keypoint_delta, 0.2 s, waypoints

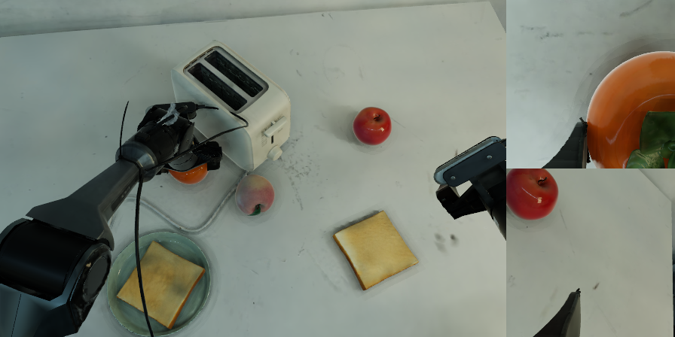R 338 539 289, 14 53 84, 72 -63 28, 99. L -128 723 376, -1 97 26, 100 -1 9, 80. Camera 767, 0 89 45, 100 0 0

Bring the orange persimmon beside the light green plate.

R499501501497504496503499500 L500501501492500500504499500
